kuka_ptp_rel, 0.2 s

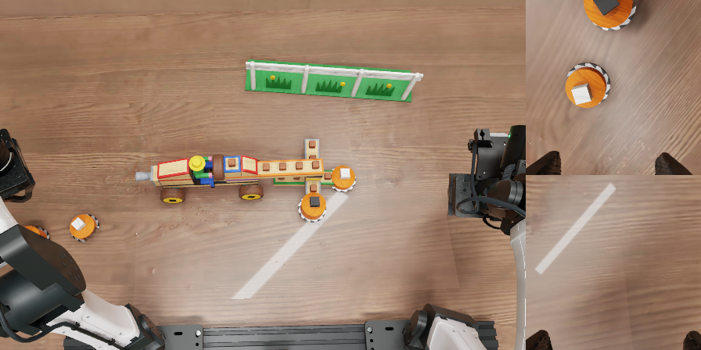R joints -17 66 57 -63 -3 -13, 238 -322 167, 34 -10 -93, -8 -99 8, 58. L joints 31 104 101 -91 -9 -89, 258 438 197, -11 9 -99, 87 50 -5, 44. Camera 20 38 903, 33 -1 -94, -2 -100 0

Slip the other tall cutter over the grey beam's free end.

R: GRIP(57.6)
L: PTP_REL {A1 3.11, A2 1.62, A3 1.86, A4 -0.84, A5 -0.62, A6 -5.03}
L: GRIP(44.1)
